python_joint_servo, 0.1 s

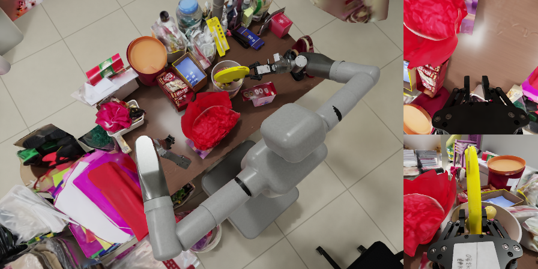R joints 32 82 -69 -95 72 -41 42, 401 -224 234, 47 88 0, 87 -47 13, 24. L joints 6 109 -10 -112 -14 -49 -65, 329 289 290, 10 -32 -94, -28 90 -34, 19. Camera 8 364 1467, 22 -17 -96, -62 -78 0
right.servo_j([0.555, 1.431, -1.198, -1.661, 1.251, -0.708, 0.738])
right.gripper.move(0.024)
left.servo_j([0.112, 1.905, -0.182, -1.959, -0.247, -0.864, -1.129])
left.gripper.move(0.019)

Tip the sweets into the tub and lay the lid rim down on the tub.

right.servo_j([0.453, 1.413, -1.049, -1.642, 1.371, -0.560, 0.838])
right.gripper.move(0.013)
